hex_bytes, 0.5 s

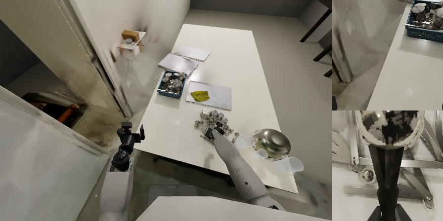R 346 860 333, 21 92 32, 83 0 -56, 13. L -185 603 290, 1 36 93, 100 1 -2, 89. Base. Camera 967, 0 84 55, 100 1 0

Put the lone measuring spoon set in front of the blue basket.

800800800800800800FFF80080080080080080001F8EB8C58A1
